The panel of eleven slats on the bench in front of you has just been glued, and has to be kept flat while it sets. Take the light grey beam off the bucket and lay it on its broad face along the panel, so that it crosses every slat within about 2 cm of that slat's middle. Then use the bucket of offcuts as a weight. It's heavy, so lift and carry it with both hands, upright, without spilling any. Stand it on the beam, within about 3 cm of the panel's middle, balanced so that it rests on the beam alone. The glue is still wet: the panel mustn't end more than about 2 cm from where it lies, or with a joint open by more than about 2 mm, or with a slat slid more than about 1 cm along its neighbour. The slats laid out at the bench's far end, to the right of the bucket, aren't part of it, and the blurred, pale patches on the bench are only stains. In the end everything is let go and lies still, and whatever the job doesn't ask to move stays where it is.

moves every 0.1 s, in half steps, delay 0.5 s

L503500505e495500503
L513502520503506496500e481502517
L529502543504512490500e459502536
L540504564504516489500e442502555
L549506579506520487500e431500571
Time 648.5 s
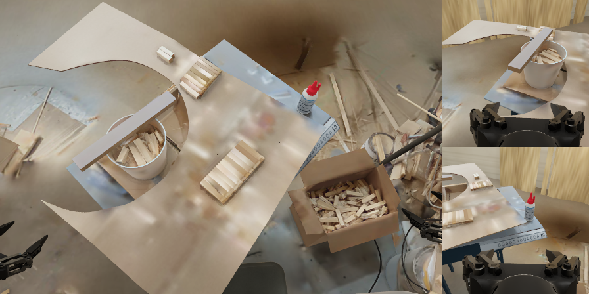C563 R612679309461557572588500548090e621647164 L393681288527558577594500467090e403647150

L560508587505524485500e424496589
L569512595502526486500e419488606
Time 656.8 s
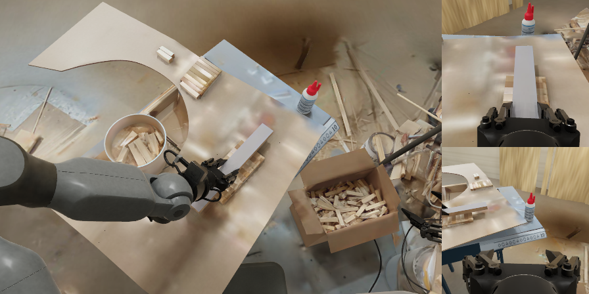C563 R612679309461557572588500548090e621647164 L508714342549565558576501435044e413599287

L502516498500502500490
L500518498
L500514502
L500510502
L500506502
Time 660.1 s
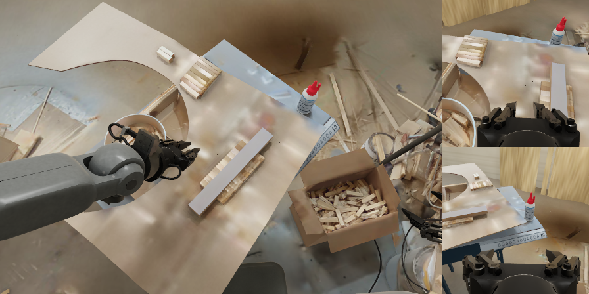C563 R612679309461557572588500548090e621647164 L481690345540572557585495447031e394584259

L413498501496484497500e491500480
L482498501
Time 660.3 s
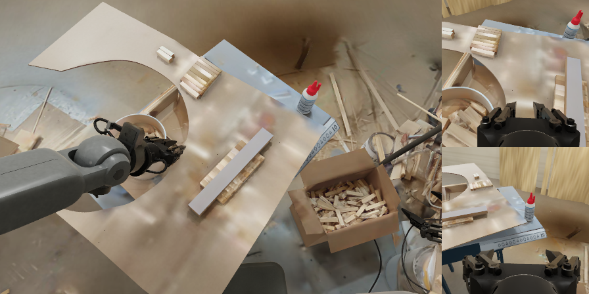C563 R612679309461557572588500548090e621647164 L465693349534577555589493455031e392584256

hold
hold
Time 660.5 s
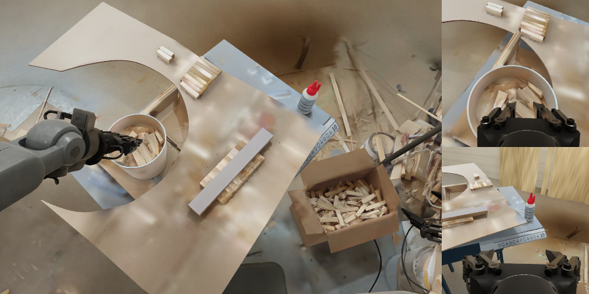C563 R612679309461557572588500548090e621647164 L434695353524583551596489473031e388584249

hold
hold
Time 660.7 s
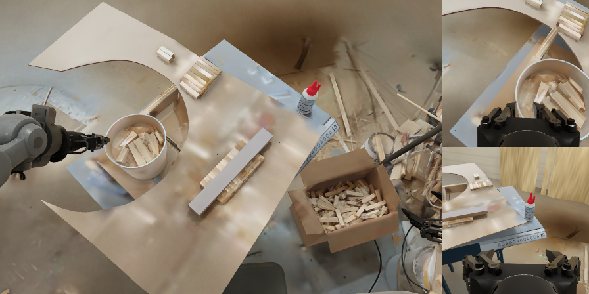C563 R612679309461557572588500548090e621647164 L417696353519585550598487484031e386584245

R499498504e504500503
R497494516e512498510
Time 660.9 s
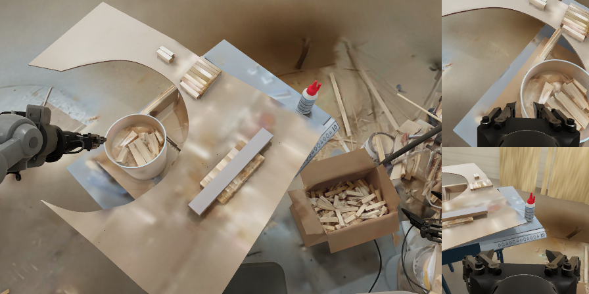C563 R612679309461557572588500548090e621647164 L416696353519585550598487485031e386584244

R497486532504498501500e525494522
R494478550508498501500e537490535
R491474563508498501500e547486548
R481470578506496503500e556482564
R472466591506494503500e564480580
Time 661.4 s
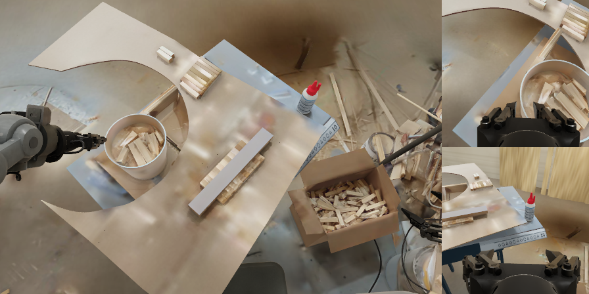C563 R612679310461557572588500548090e621647164 L416695353519584550598487485031e386584244

R462462603508494503500e565476594
R453460612507494505500e563474606
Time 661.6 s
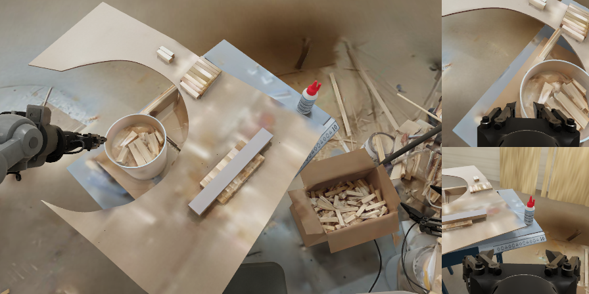C563 R612677314460555574588499548090e624647167 L416695353519584550598487485031e386584244

R440462618505494507500e561472620
R424464623505494507500e555470633
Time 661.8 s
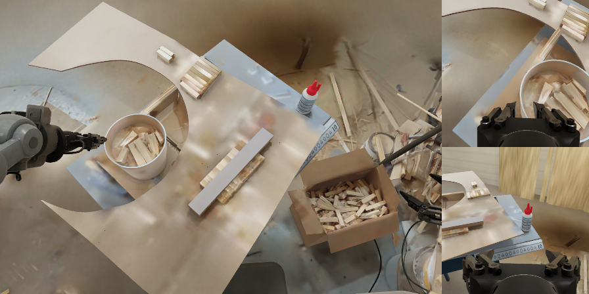C563 R611674321459552575588499548090e628645172 L416695353519584550598487485031e386584244

R408468626503494509500e546468646
R392476624498494510500e534466658
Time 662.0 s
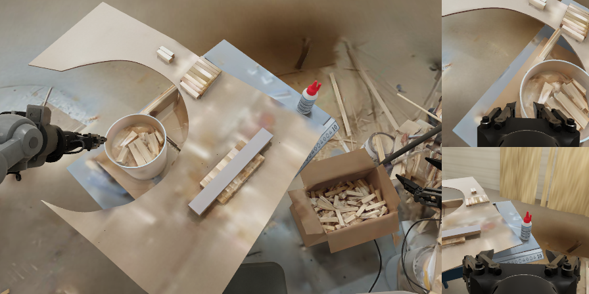C563 R608670330458550576587499549090e634643180 L416695353519584550598487485031e386584244

R376482621497494508500e520466668
R361490616493494507500e503466673
